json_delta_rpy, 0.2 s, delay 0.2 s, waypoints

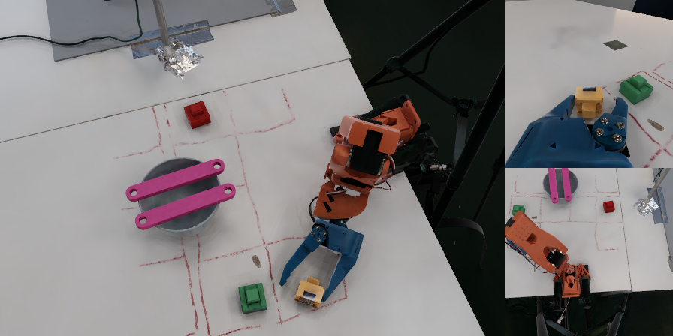R 139 177 23, 57 77 -28, 81 -59 1, 45. Camera 256 298 659, -13 -44 -89, -96 29 0

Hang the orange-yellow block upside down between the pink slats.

{"arm": {"position": {"x": -0.7, "y": 4.4, "z": 2.0}, "rotation": {"roll": -7.2, "pitch": 5.1, "yaw": -0.5}}}
